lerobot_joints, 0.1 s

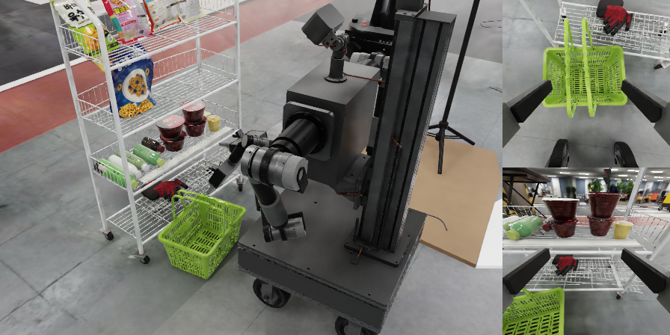R joints 86 -106 -101 -101 -48 29 31, 595 -191 469, 96 -13 -26, -13 -99 0, 82. L joints -86 -114 148 -98 42 97 -48, 509 40 399, 50 2 -86, 4 -100 0, 82. Torso joints 130. Base. Camera -384 1237 1505, 43 -71 -56, -86 -52 0
{"right_j1.pos": 85.9, "right_j2.pos": -106.3, "right_j3.pos": -101.3, "right_j4.pos": -101.4, "right_j5.pos": -48.0, "right_j6.pos": 29.3, "right_j7.pos": 31.4, "right_grip.pos": 100, "left_j1.pos": -86.5, "left_j2.pos": -114.3, "left_j3.pos": 148.0, "left_j4.pos": -98.0, "left_j5.pos": 41.9, "left_j6.pos": 96.6, "left_j7.pos": -47.5, "left_grip.pos": 100, "t1.pos": 130.3, "forward.pos": 0.0, "left.pos": 0.0, "turn_left.pos": 0.0}

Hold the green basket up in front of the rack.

{"right_j1.pos": 85.9, "right_j2.pos": -106.3, "right_j3.pos": -101.3, "right_j4.pos": -101.4, "right_j5.pos": -48.1, "right_j6.pos": 29.3, "right_j7.pos": 31.4, "right_grip.pos": 100, "left_j1.pos": -86.5, "left_j2.pos": -114.3, "left_j3.pos": 148.0, "left_j4.pos": -98.0, "left_j5.pos": 41.9, "left_j6.pos": 96.6, "left_j7.pos": -47.6, "left_grip.pos": 100, "t1.pos": 130.3, "forward.pos": 10.0, "left.pos": 1.0, "turn_left.pos": 0.1}
